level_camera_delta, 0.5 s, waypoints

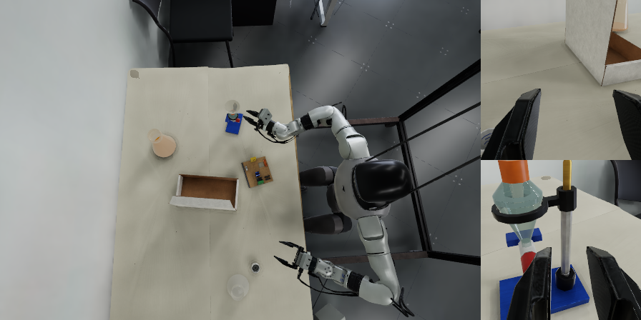R 28 1036 470, -85 10 51, 51 -1 86, 23. L 140 1001 -78, -91 11 40, 40 0 92, 49. Camera 1143, 0 97 25, 100 0 0

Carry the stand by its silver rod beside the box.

R448510531500500500500 L500500500500500500501
